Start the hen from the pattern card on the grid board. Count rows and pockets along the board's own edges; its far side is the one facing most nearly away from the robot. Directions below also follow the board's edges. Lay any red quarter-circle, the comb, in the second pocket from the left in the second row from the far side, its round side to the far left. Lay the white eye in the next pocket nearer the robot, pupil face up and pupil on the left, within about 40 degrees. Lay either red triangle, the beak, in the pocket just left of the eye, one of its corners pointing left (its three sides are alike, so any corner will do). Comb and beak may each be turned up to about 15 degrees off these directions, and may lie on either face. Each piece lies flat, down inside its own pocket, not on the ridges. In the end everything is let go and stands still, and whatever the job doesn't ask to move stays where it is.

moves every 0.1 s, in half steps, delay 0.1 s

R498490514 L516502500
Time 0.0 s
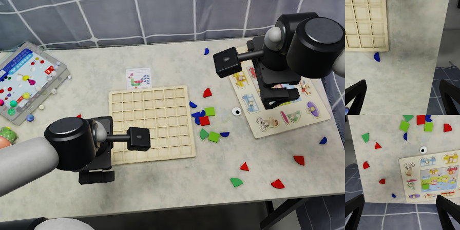C562 R545651340501600500489501599089e607586284 L462680312502600501510501401089e411594254

R492480527 L538504501
R490468543 L563508501500504498492
R484454554e471472522 L577508501502504498492e524526560
R484452556e466466524 L585508502502504498491e531528567
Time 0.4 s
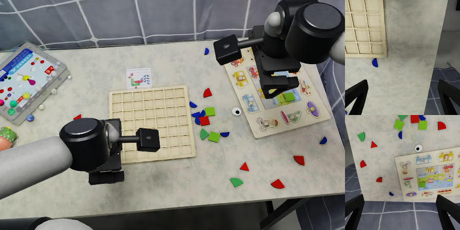C562 R545648346501600499491502600089e605586287 L468682311501600500511500401083e413597259

R482450556 L580504507
R480454556 L577504513506504499493
R484458554 L578508505502504498495
R485458552e461470521 L579512501500504498492
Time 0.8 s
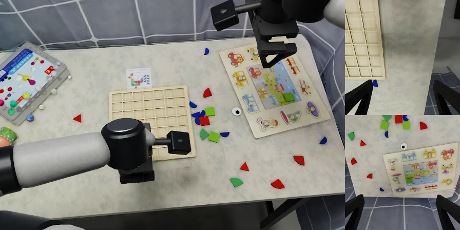C562 R544640358501600499491501600089e599582292 L483683311501600501510501401073e419604271

R481456550e457462518 L581514497500504498495
R482458542 L581514495502504498493e555540556
R481466534 L581512497502504498495e559538553
R488484514 L579510499500504500492
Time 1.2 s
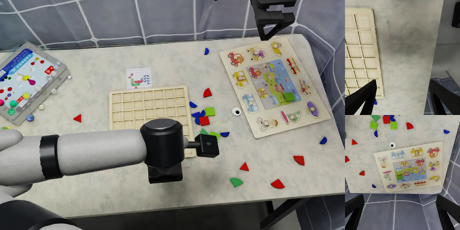C562 R542632368501600500491500600089e593578295 L497686310500600500509500400063e429613282

R494494501e484474496 L579510501502502498495
R495494495e485468490 L581512497500502498492
R494490501 L581508501502502498495
R491488505 L580504507504502499492
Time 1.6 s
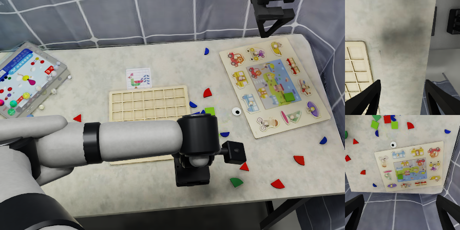C562 R542632369502600498491502600089e590575296 L510690309499600498508498400053e441618291

R492494501 L580504503502504498495
R496496499e487476492 L580506503502504498492
Re485474492 L581510499502502498495
R499494504 L579510495503502496494
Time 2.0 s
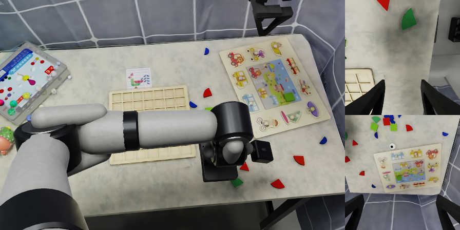C562 R541631369501600498490502599089e589573295 L524691310499600500508500400042e455621297

R499496504 L579512495
L578514493
L580512493500502500500
Re487478492 L580512491e578492507
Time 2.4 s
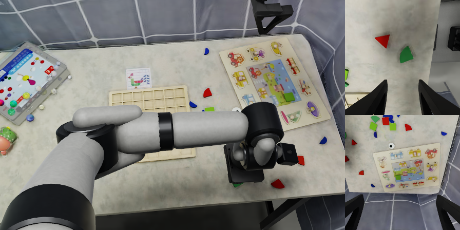C562 R541630370501600500490501599089e588572295 L538695310499600500508500400038e468625299

Re485478492 L582512493e578482505
L579512499503504496500
R498496502 L572508502
L553504499
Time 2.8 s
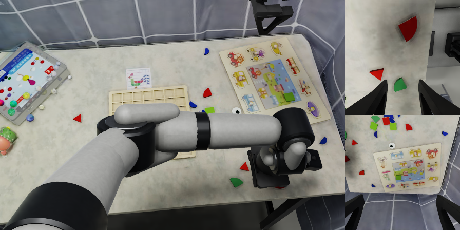C562 R541631369501600499490501599089e587570294 L551699309498600499507499400038e482623299

L543504498
Re489484494 L539510495e543476496
Re489484494 L539510493e543472496
L534500501
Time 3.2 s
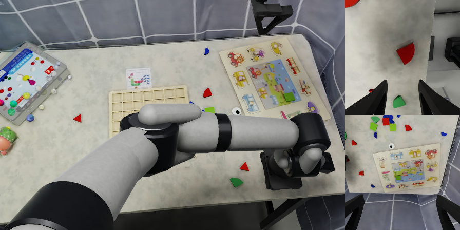C562 R541631369501600499490501599089e586568293 L558702308498600499506499400038e490621299

L528496502
L520502499
L516506500
L516506498e521486495
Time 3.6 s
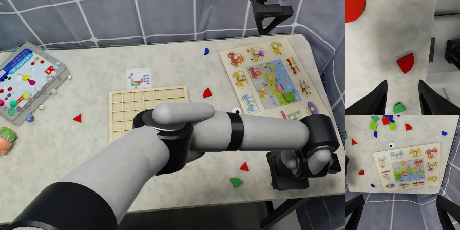C562 R541631369501600499490501599089e585568293 L561703309498600500506500400038e495618298

Re491488495 L519506497500502498500e521486495
Re489488494 L516502500
L518502503
L514502498
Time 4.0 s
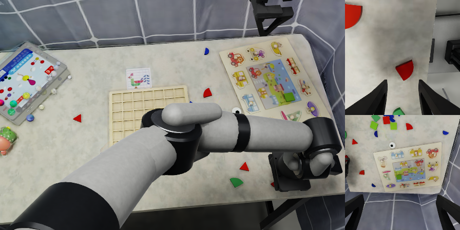C562 R541631369501600499490501599089e584566293 L563704309498600500506500400038e498617297

L512500498
L510498497
L510498497
L510498497
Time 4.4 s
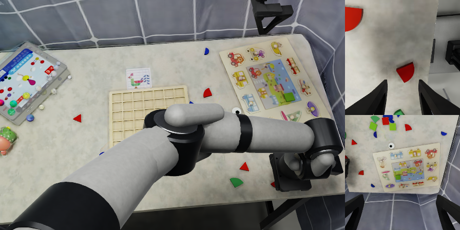C562 R541630370501600500490500599089e584566293 L563705309498600500506500400038e498617297

L508498499
L506498501
hold
hold
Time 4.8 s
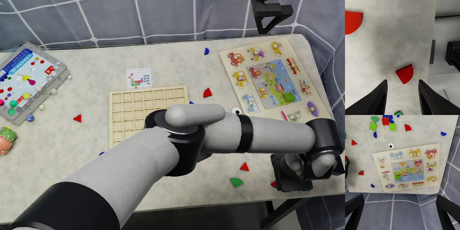C562 R541630370501600500490501599089e584566293 L564705309499600500506500400038e499617297

hold
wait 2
L502512498500506500500
L504522499500512500500
L502522498500508502500
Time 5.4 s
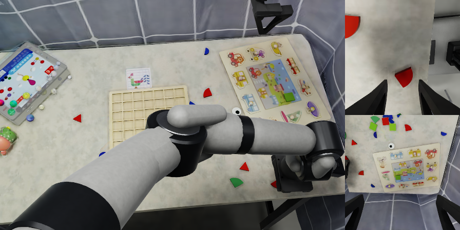C562 R541630370501600499490501599089e584566293 L565706308499600500503500400038e499617297

L504516499
L505512497
L503510496
L500504500500500498495
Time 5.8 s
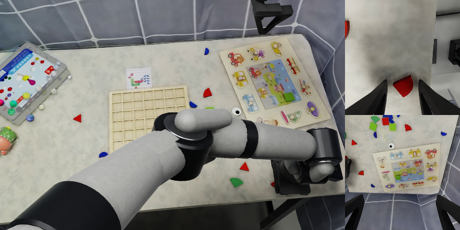C562 R541630370501600499490501599089e584566293 L565710308498600500501500400038e501618296

L500502500500500498495
L500502500500500500492
L500500500500500500492
L498500500500500500492
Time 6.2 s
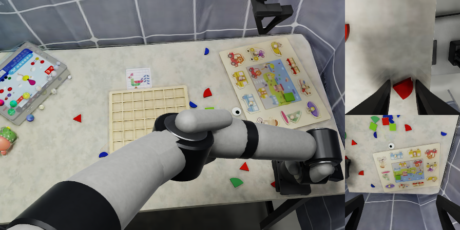C562 R541630370501600499490501599089e584566293 L565710308499600500500500400028e501618295

L498502500500500500492
L498500500500500500492
L498500500500500500492
L498500500500500500495
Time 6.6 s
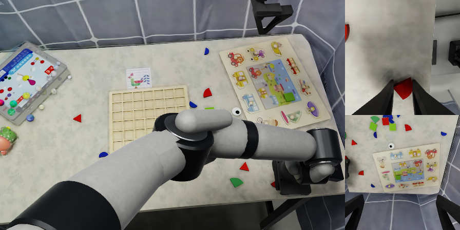C562 R541630370501600499490501599089e584566293 L565710308499600500500500400022e501618295

L498500500500500500495
L493476503498500500506
L489450507
L490460511
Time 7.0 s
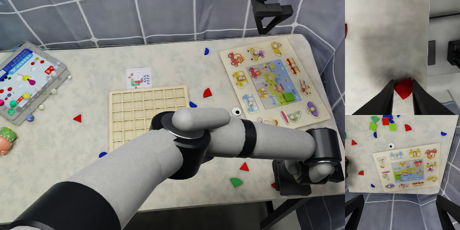C562 R541630370501600499490501599089e584566293 L565707308500600499500499400022e500617296

L493486507
L493500503
hold
hold
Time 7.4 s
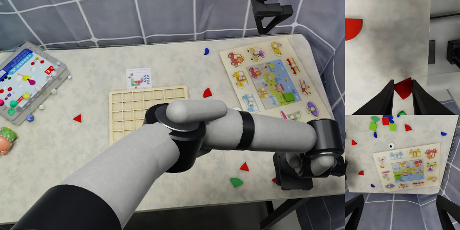C562 R541630370501600499490501599089e584566293 L565704309500600499500499400022e498614297

hold
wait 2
L487494506502508500500
L474488512502518502500
L452488526500528502500
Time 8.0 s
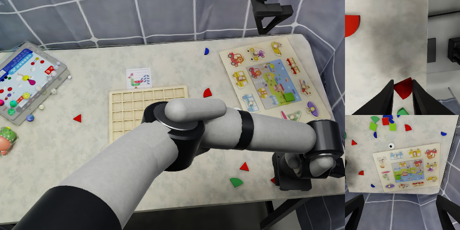C562 R541630370501600499490501599089e584566293 L563703309499600499496499400022e497612298

L436488537502534500500
L425492544502534502500
L427492544502534502500
L432492541502536500500
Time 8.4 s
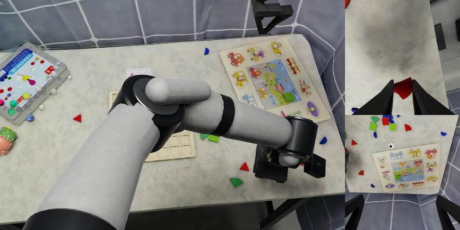C562 R541630370501600499490501599089e584566293 L552701314500600499473499404022e489600300

L432492537502536500500
L428494538502534502500
L430492539500534502500
L432492535500536502500
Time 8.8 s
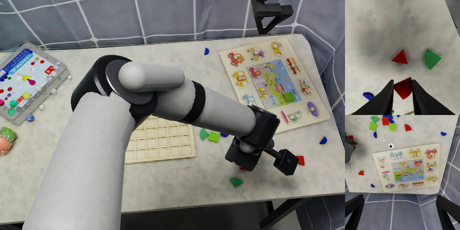C562 R541630370501600499490501599089e584566293 L539700321500600500449500414022e481591300

L432494535502536502500e454476494
L433496533500536502500e454482494
L431496533498534502500
L428496534500534502500
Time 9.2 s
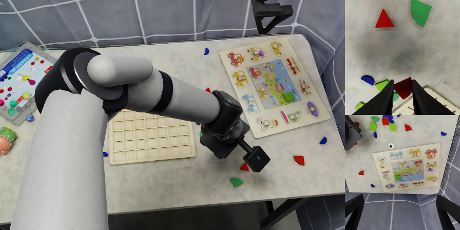C562 R541630370501600499490501599089e584566293 L527700327501600500428500431022e473586298

L429494543502534502500
L428496540502534502500
L430498539502534502500
L430498539502534502500
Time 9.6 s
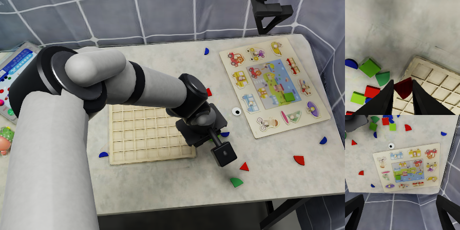C562 R541630370501600499490501599089e584566293 L513700333500600499412500452022e467584297

L432498539502536502500e468510497
L434500537502536500500e468516499
L435504533500532500500
L437504531498534500500
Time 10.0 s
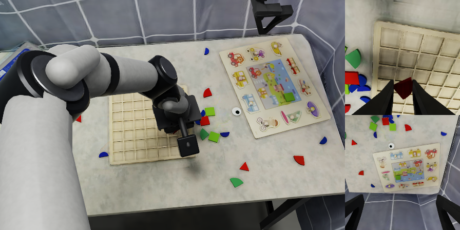C562 R541630370501600499490501599089e584566293 L499699341499600501403499476022e462585296

L437504533498536500500
L439506534500534500500
L441508530500534500500
L447510529498538500500
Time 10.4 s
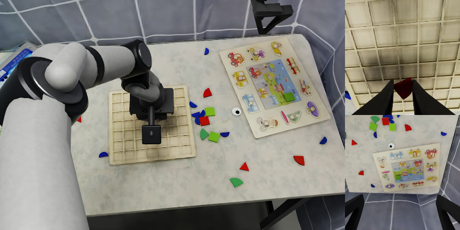C562 R541630370501600499490501599089e584566293 L485700348499600501400499501022e461589297

L447510529498536500500
L471508516500520500500e499524506
L478510511498518502500
L474512512498524502500
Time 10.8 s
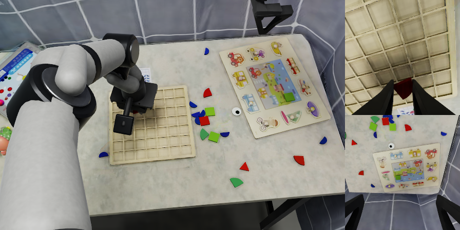C562 R541630370501600499490501599089e584566293 L476701354500600502402499522022e463594299

L465512517500522502500
L474512514498520500500
L486514512498518500500
L493514507498516502500
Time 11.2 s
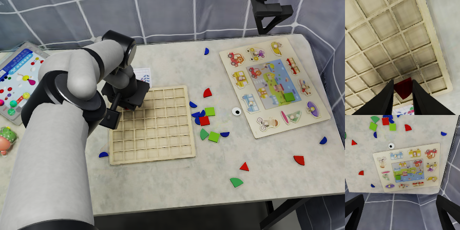C562 R541630370501600499490501599089e584566293 L470702358500600502407499536022e465599300

L495512503500512502500
L497510506e494514501
L497510506e493516503
L494512501
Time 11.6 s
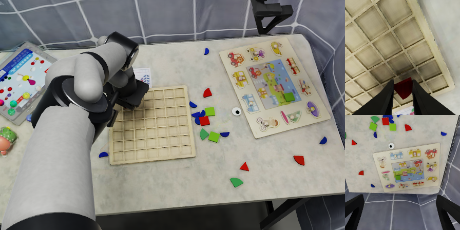C562 R541630370501600499490501599089e584566293 L470704360500600502410499543022e466602300

L488516498
L491514505
L502508502
L505506497e494506501
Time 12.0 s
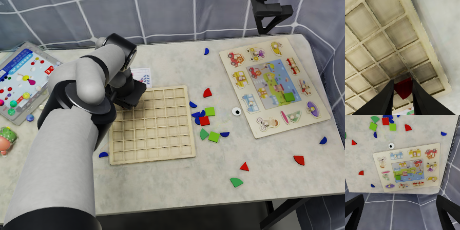C562 R541630370501600499490501599089e584566293 L468706361499600502409498542022e467605300

Le490502501
L496502497
L486504496
L488504496
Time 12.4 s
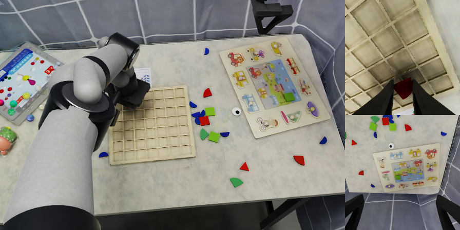C562 R541630370501600499490501599089e584566293 L470706361501600502410500543022e467605301

L496502497
hold
hold
hold
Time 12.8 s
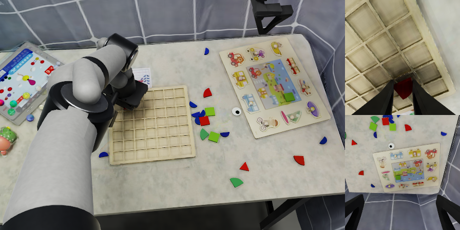C562 R541630370501600499490501599089e584566293 L469706361499600501410499543022e467605301

hold
L498504502
L495508505500498500500
L495510505
L506504503
L514500502
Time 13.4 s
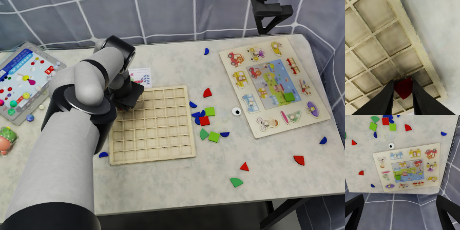C562 R541630370501600499490501599089e584566293 L466708361497600501409497542022e467607301

L512498502
L510498501
L508498501
L508498501
L508498501
L506498503
L504498503
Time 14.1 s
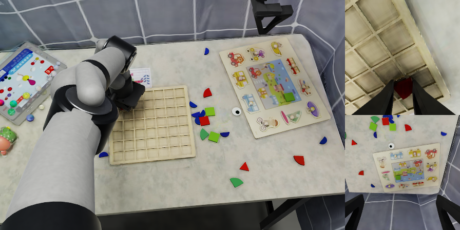C562 R541630370501600499490501599089e584566293 L467708361498600501409498542022e468607301

hold
hold
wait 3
L501492496
L503484490
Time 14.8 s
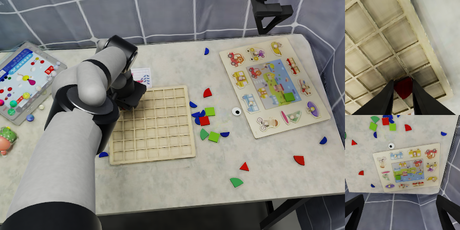C562 R541630370501600500490501599089e584566293 L468708361499600501409499542022e468607301

L502490498
L489498508
L491508507
L504514501
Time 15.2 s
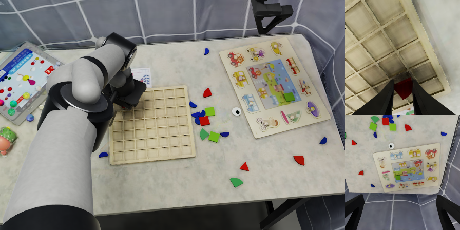C562 R541630370501600500490501599089e584566293 L467706361499600502409498541022e467605301

L512510498e498512502
L508504499e490504501
L499502496
L485504494
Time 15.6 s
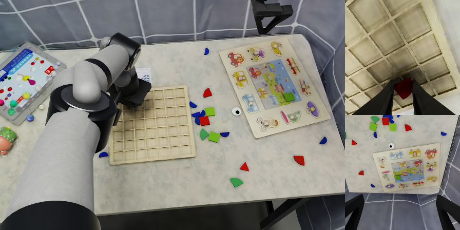C562 R541630370501600500490501599089e584566293 L471707362501600502409501542022e467607301

L490504497
L496502499
hold
hold
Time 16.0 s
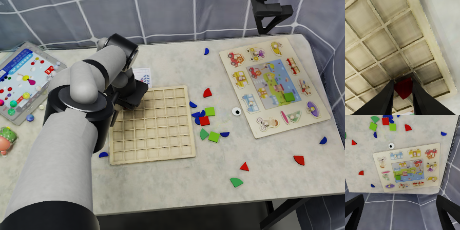C562 R541630370501600500490501599089e584566293 L469707362500600501409500542022e466607301

hold
L497494493
L494488487
L493492493
L487498506
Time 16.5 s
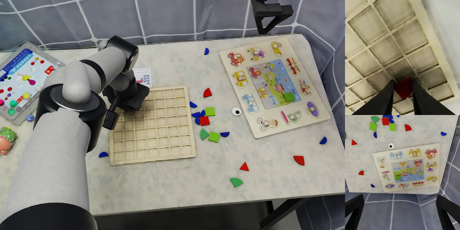C562 R541630370501600500490501599089e584566293 L470708359500600500410500543022e464606301

L495504509
L503506508
L516506504e496514501
L514502502e490508501
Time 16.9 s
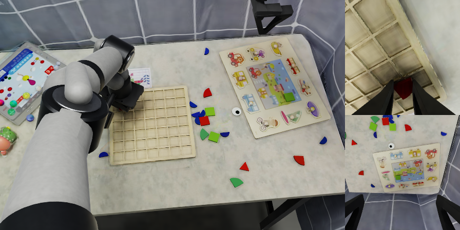C562 R541630370501600500490501599089e584566293 L466708361498600501409497542022e465607301

L504502499
L490504497
L496498501
hold
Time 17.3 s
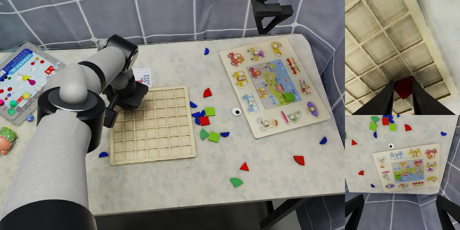C562 R541630370501600500490501599089e584566293 L469708361499600501410499543022e464608301

L497498504
hold
hold
hold
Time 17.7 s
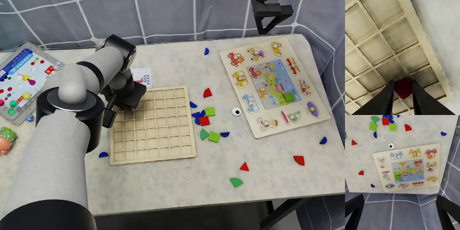C562 R541630370501600500490501599089e584566293 L468708361499600501409499542022e464608301

hold
L504500501
L502498500
L504498501
L506500501
L506500499
L506500501e492504501
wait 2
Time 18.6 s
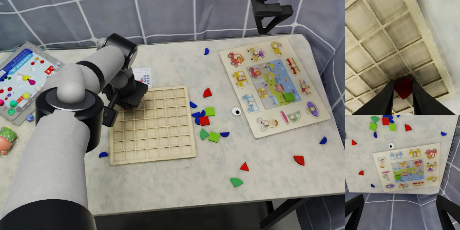C562 R541630370501600500490501599089e584566293 L469707362500600502409499542022e463608301

L493504493
hold
hold
hold
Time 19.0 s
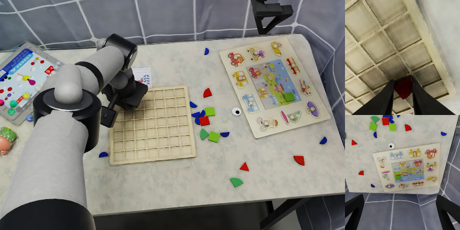C562 R541630370501600500490501599089e584566293 L468708361499600501409499542022e463608301

hold
hold
hold
hold
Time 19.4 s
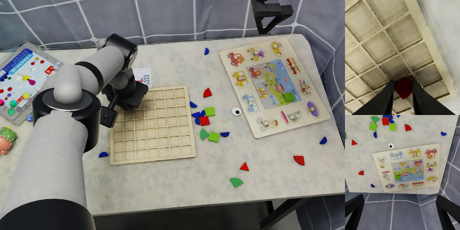C562 R541630370501600500490501599089e584566293 L469708361499600501409499542022e463608301

L500500502
L498500502
hold
hold
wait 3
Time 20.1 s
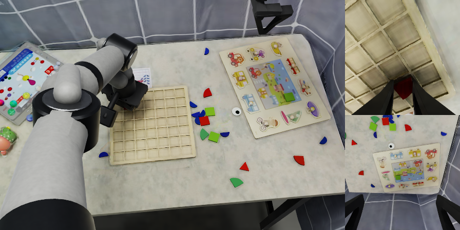C562 R541630370501600500490501599089e584566293 L468708361499600501409498542022e463608301

hold
hold
hold
L500500500500498498514
L502500500500498498509
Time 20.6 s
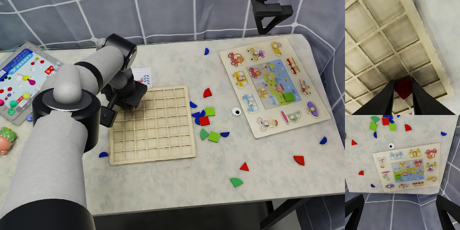C562 R541630370501600500490501599089e584566293 L468708361499600501409498542024e463608301

hold
hold
hold
hold
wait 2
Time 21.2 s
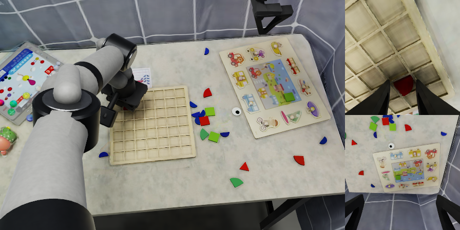C562 R541630370501600500490501599089e584566293 L468708361499600501409499542032e462608301

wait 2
L498492500
L498482500
L504476501500492502500
L509470505501482504500
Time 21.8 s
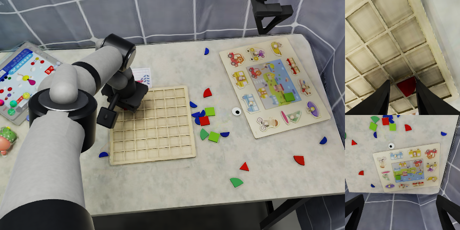C562 R541630370501600500490501599089e584566293 L469707360501600500408501540032e461607301

L526474504502472502500
L536476503502466502500
L540480502500464502500
L540482504500464502500
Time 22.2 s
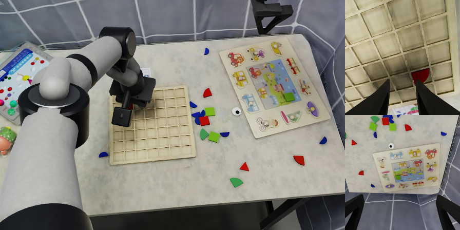C562 R541630370501600500490501599089e584566293 L476703360500600500402500518032e460604300

L540484504502464502500e482490495
L540484504502464502500e479490493
L538488501502464502500
L536490503501464504500
